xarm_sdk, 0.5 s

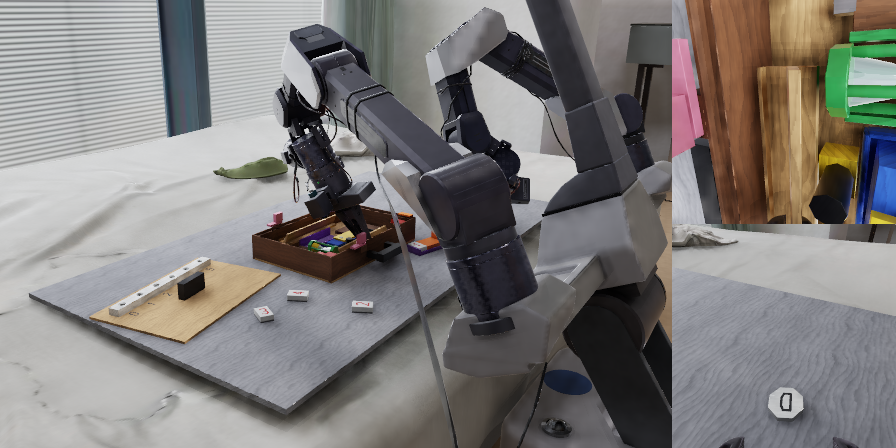R 185 -247 62, 34 -72 -61, -90 -43 0, 42. L 306 43 54, -40 -26 -88, 92 -5 -40, 3. Camera -256 941 436, 54 -78 -32, -82 -57 0
right.set_servo_cartesian([185.4, -247.4, 62.4, 179.9, -52.6, -64.2])
right.set_gripper_position(378)
left.set_servo_cartesian([306.0, 42.8, 54.5, -155.6, 14.8, 93.5])
left.set_gripper_position(31)

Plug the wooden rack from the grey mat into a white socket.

right.set_servo_cartesian([207.3, -288.2, 37.1, 180.6, -52.2, -67.3])
right.set_gripper_position(382)
left.set_servo_cartesian([305.4, 43.4, 53.7, -155.2, 14.2, 93.4])
left.set_gripper_position(166)
